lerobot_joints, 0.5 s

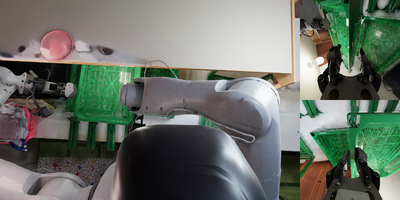R joints -139 104 139 -94 -59 -42 -5, 298 96 234, 0 10 -100, 5 99 10, 15. L joints 145 24 -106 -75 105 41 71, 339 367 257, -4 -81 -58, 0 58 -81, 52. Camera 181 28 1072, 17 1 -99, 5 -100 0
{"right_j1.pos": -139.4, "right_j2.pos": 104.0, "right_j3.pos": 138.7, "right_j4.pos": -94.4, "right_j5.pos": -58.6, "right_j6.pos": -42.1, "right_j7.pos": -4.8, "right_grip.pos": 13, "left_j1.pos": 145.4, "left_j2.pos": 24.4, "left_j3.pos": -106.3, "left_j4.pos": -74.5, "left_j5.pos": 105.5, "left_j6.pos": 41.1, "left_j7.pos": 70.7, "left_grip.pos": 43}

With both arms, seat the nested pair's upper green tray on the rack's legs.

{"right_j1.pos": -139.4, "right_j2.pos": 104.0, "right_j3.pos": 138.7, "right_j4.pos": -94.4, "right_j5.pos": -58.6, "right_j6.pos": -42.1, "right_j7.pos": -4.8, "right_grip.pos": 0, "left_j1.pos": 147.2, "left_j2.pos": 24.6, "left_j3.pos": -108.1, "left_j4.pos": -75.8, "left_j5.pos": 107.7, "left_j6.pos": 41.0, "left_j7.pos": 68.1, "left_grip.pos": 43}
